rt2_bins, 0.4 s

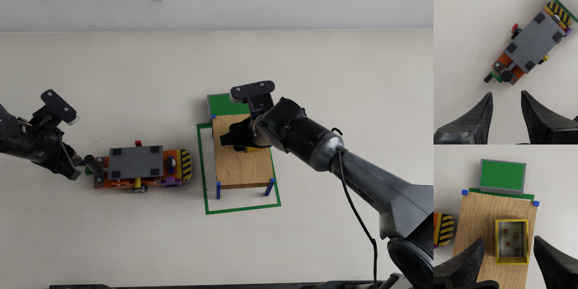R 340 -85 144, 37 9 -93, 23 -97 0, 64. L 288 293 173, 19 -19 -96, -67 -74 1, 37. Camera 3 3 850, 41 -1 -91, -2 -100 0

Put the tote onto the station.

0 130 128 122 128 128 128 193 128 128 128 128 128 128 161
